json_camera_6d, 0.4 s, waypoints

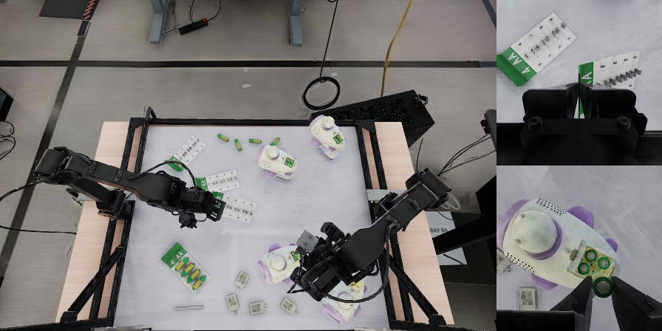R 158 245 811, -31 20 93, 60 -72 35, 13. L -117 102 926, 43 6 90, 84 34 -43, 1. Camera 1031, 1 -42 -91
{"right": {"position": [0.158, 0.245, 0.811], "rotation": [-0.740, -0.665, -0.100, 0.599, -0.719, 0.353], "gripper": 0.013}, "left": {"position": [-0.117, 0.102, 0.926], "rotation": [0.337, -0.937, -0.094, 0.837, 0.343, -0.426], "gripper": 0.001}}

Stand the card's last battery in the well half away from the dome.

{"right": {"position": [0.159, 0.247, 0.814], "rotation": [-0.754, -0.650, -0.097, 0.585, -0.731, 0.350], "gripper": 0.000}, "left": {"position": [-0.159, 0.165, 0.987], "rotation": [0.256, -0.894, 0.367, 0.806, -0.011, -0.591], "gripper": 0.000}}
